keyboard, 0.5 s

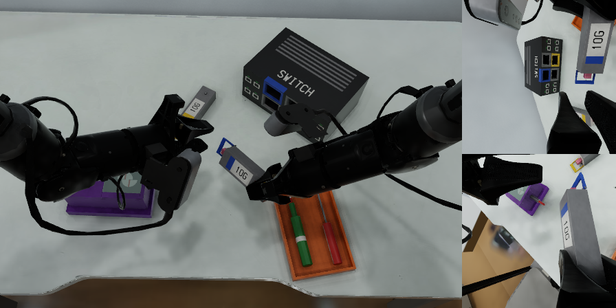R 50 587 261, -69 72 7, 65 57 51, 24. L -38 541 323, 71 51 49, -31 84 -44, 26. Camera 707, 1 88 48, 100 -1 0

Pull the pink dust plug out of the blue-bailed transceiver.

R> d1 x24 L> d4 f6 w3 i1 j1 x1
